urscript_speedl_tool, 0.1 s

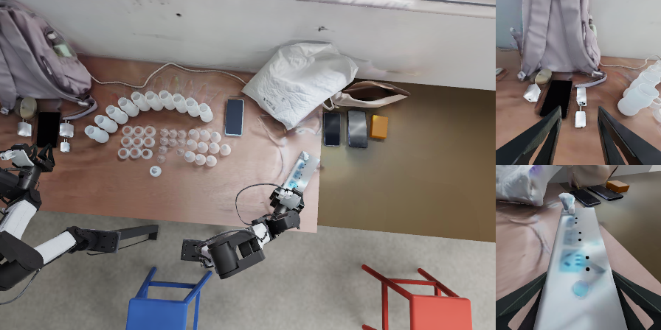R 173 1090 77, 43 51 75, 87 -2 -49, 81. L -753 977 228, -4 38 92, 100 -1 5, 52. Camera 1115, 0 99 17, 100 0 0

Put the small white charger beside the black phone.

speedl(in_tool([0.000, 0.000, 0.000, 0.00, 0.00, 0.00]), a=5) # right
rq_move(102) # right
speedl(in_tool([-0.003, -0.002, 0.002, 0.00, 0.00, 0.00]), a=5) # left
rq_move(118) # left
